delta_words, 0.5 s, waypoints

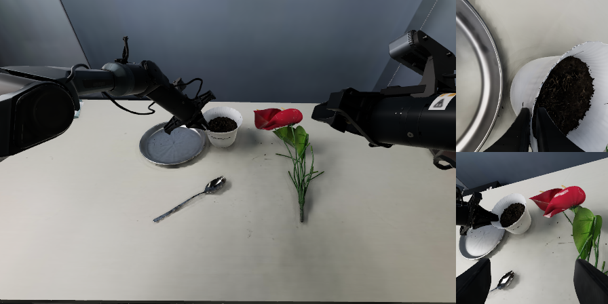R 178 214 291, -34 55 76, 90 42 10, 64. L -62 410 516, 51 81 31, 79 -58 22, 5. Camera 487, 1 71 70, 100 -2 0

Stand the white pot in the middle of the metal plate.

R left 138 down 41 away 97 tipnear 18 ccw 8 tipleft 6 close 19 L left 34 up 43 near 3 tipleft 1 close 5
